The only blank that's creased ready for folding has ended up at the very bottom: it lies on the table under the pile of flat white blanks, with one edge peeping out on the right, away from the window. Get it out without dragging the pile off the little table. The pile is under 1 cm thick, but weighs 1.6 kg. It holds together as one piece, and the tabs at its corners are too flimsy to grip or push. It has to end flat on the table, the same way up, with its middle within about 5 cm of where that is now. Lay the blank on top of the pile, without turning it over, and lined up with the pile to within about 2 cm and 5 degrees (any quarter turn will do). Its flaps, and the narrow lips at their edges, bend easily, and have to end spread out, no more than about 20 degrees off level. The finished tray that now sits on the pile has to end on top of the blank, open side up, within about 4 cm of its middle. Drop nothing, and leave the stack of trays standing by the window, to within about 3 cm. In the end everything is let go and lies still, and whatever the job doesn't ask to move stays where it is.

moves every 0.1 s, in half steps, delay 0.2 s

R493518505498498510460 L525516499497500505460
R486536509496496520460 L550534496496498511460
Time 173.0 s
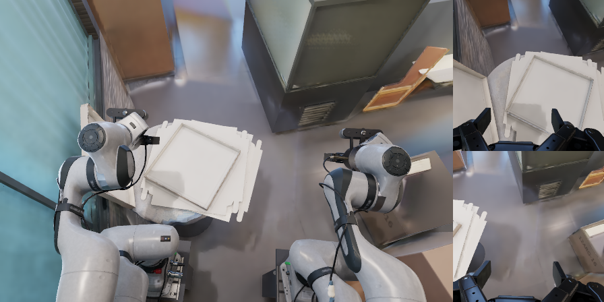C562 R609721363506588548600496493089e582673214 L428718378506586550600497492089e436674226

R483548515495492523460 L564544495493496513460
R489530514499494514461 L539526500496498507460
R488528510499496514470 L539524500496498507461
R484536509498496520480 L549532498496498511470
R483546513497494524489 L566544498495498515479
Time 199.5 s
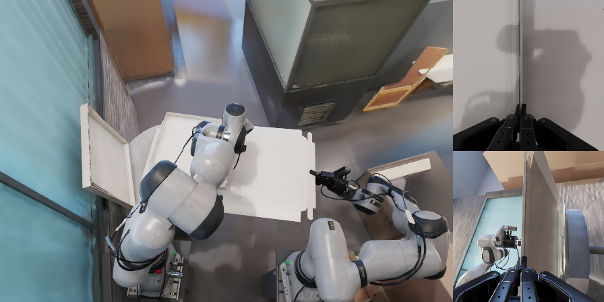C562 R606802385411471535471595504003e667727288 L512786398500600501599500484004e477658302

R424498513
R448498514
R459498512
R451496510
R424496513502500502497
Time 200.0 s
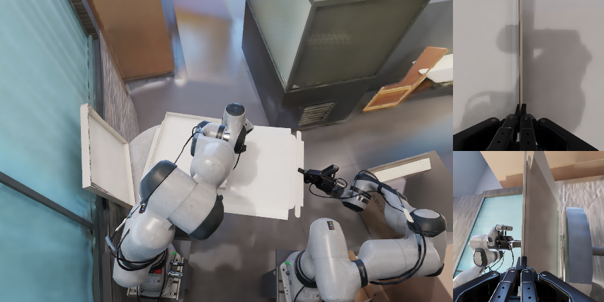C562 R594802387411471535471596504003e667728290 L512786398500600501599500484004e477658302

R447498511
R458500514
R452496512
R426496513
R447500511
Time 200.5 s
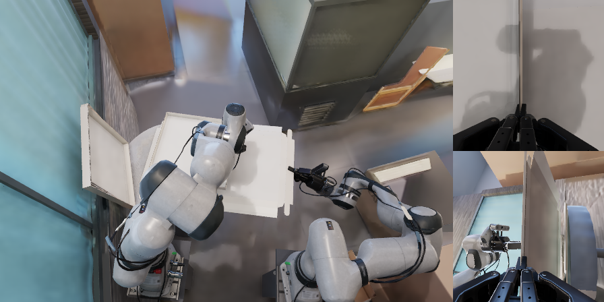C562 R580802389411470535470595505003e666730293 L512786398500600501599500484004e477658302

R459498512
R452494512
R426496513
R447500511e491504533
R458498514e489500534
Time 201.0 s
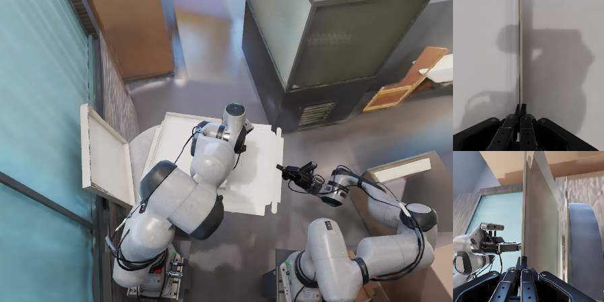C562 R565802392411470535470595505003e665733297 L512786398500600501599500484004e477658302

R452494514
R424496513
R447500509
R459498512e487504532
R456494515e484500537
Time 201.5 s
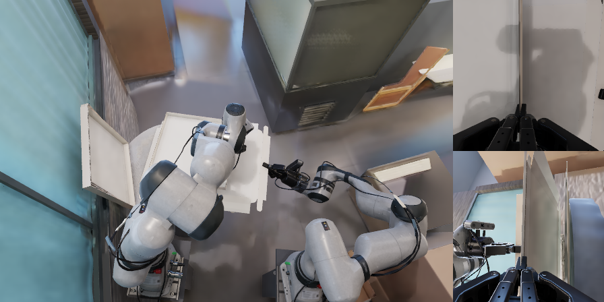C562 R549802394411470535470595504003e662736305 L512786398500600501599500484004e477658302

R424496513
R443498510
R460496514
R460496516e480504535
R432496514e468504555
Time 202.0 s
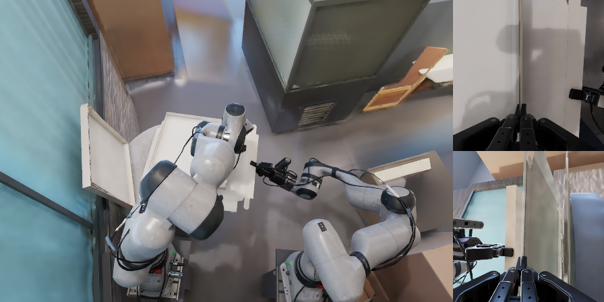C562 R536802396411471534470595504003e657738314 L512786398500600501599500484004e477658302

R445500509
R473510511499498485497
R496516509497502475497e494448517
R489518502495502466497e491428523
R479520502496498462497
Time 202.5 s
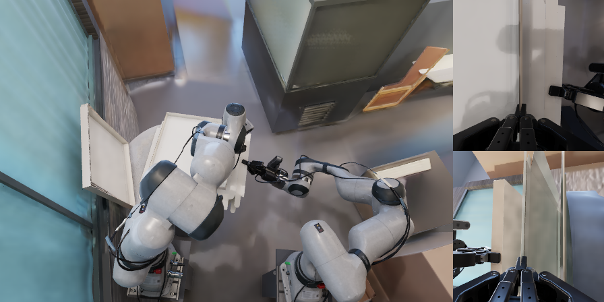C562 R526804399410476535476597504003e652737323 L512786398500600501599500484004e477658302

R487512503497498477497
R498510502497502483497
R502518498496504481497
R498516500497502477497
R493500503499498485497
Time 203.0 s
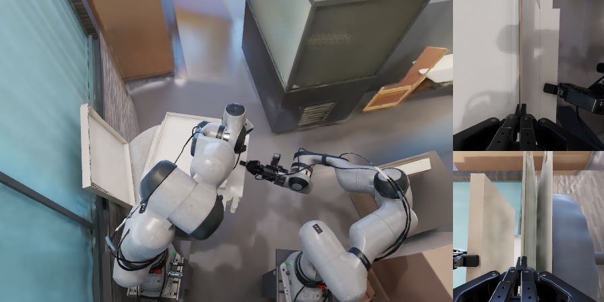C562 R524810399407500536500600500003e650724327 L512786398500600501599500484004e477658302

R495506503499498487497
R498512500497500485497
R500512502498500481497
R496508501498500481497
R498504502499500487497
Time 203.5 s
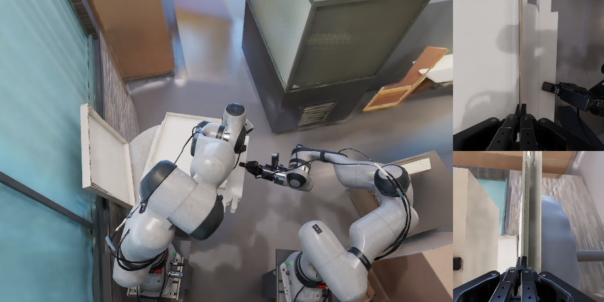C562 R523813399408515535515599497003e648720329 L512786398500600501599500484004e477658302

hold
hold
hold
hold
hold
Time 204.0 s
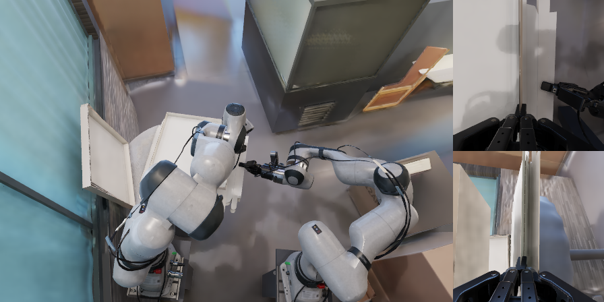C562 R523814399409522535522597496003e647717330 L512786398500600501599500484004e477658302

hold
hold
hold
hold
R500498500500500500514 L500530500
R500494500500500502511 L500560500
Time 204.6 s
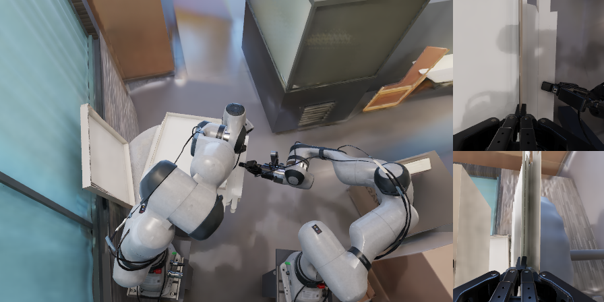C562 R523814399409522535522597497003e647717330 L512786398500600501599500484004e477659302

R500494500500500500511 L500564502
R500496500500500500507 L502558500
L504554501
L500554502
R520496492 L502558502500498500497
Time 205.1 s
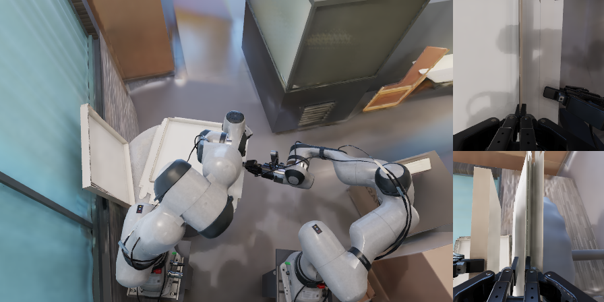C562 R523813399409522535522597497014e648716328 L512800398500600500599500484004e485665305

R540490484 L508560500
R540488484 L500550502e532534513
R545484481500500502524 L501532504e523526507
R548488477500498500524 L506514501
R565480473500498500521 L502508498
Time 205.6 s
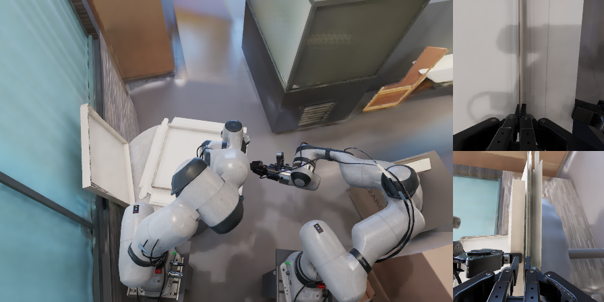C562 R530811397409522536522597496015e650712324 L511814398500600500599500485004e492672309

R569472474500500500512e525454442 L500506502
R563474470e522460443
R536484483
R511494494 L500498500498500500527
R492502500 L500498500498500500527
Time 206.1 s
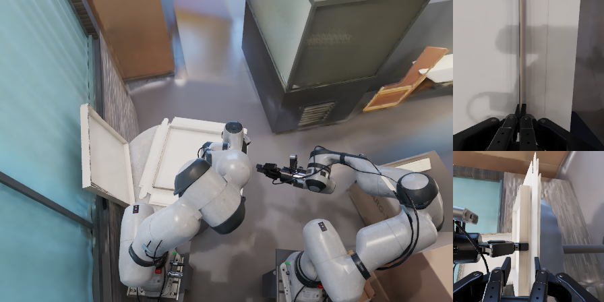C562 R545806391409522536522597497038e655702313 L512815398500600500599500485004e493674310

R493504503 L500498500500500500524
R503502505 L500498498500500500515
R504502503 L500500498500500500506
hold
hold
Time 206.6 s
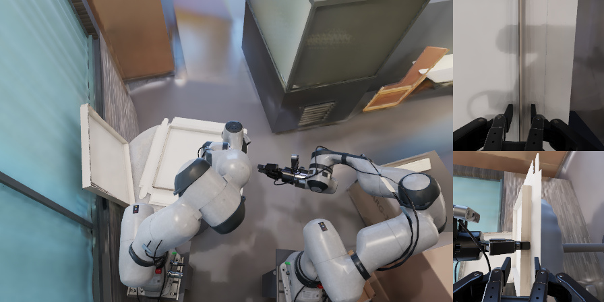C562 R546806390409522535523597497038e654700312 L512815398500600500599500484031e493673309

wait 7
L500470500
L500440500
L498442498
L497452495
L496460499
L500450498
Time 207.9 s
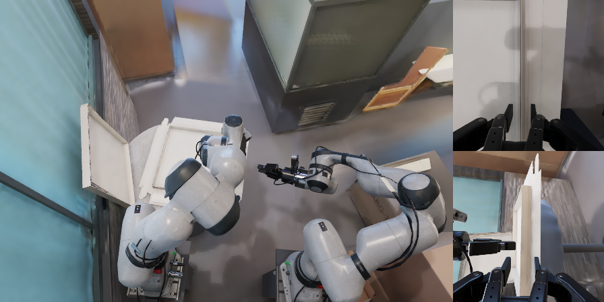C562 R546806391409522535522597497038e654701313 L512805398501600499599499485031e488668307

L499468496e492488482
L494480499e499496485
L500482498
L502476500
L498478500
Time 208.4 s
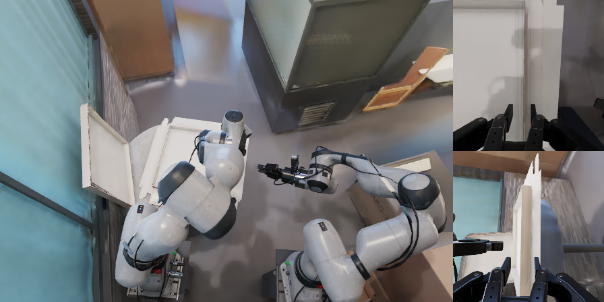C562 R546806391409522535522597497038e654701313 L512797398500600500599500485031e485664303

L498484500
L500486498
L500486498
L500484500
L500486500
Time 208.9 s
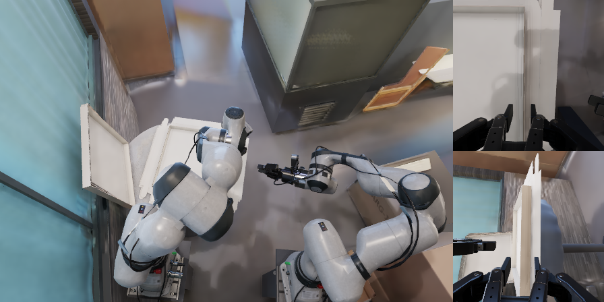C562 R546806391409522535522597497038e654701313 L512792398501600500599499485031e483663302

L500494500
hold
hold
hold
hold
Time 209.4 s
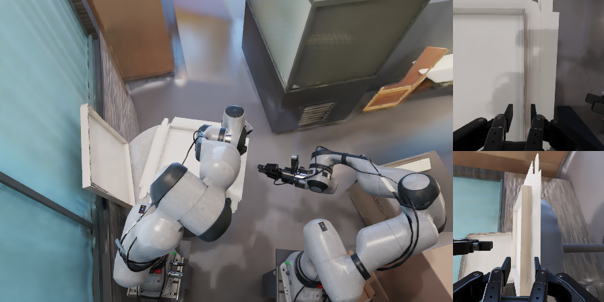C562 R546806391409522535522597497038e654701313 L512790398501600499599499485031e482662301

hold
hold
hold
hold
hold
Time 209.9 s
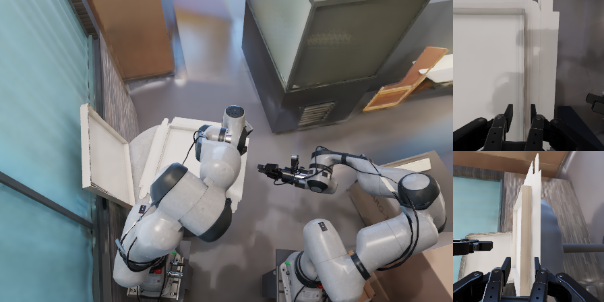C562 R546806391409522535522597497038e654701313 L512790398500600499599500485031e482662301

hold
hold
hold
hold
hold
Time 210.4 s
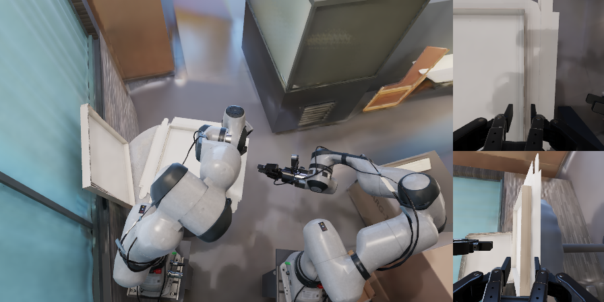C562 R546806391409522535522597497038e654701313 L512790398500600500599500485031e482662301

done
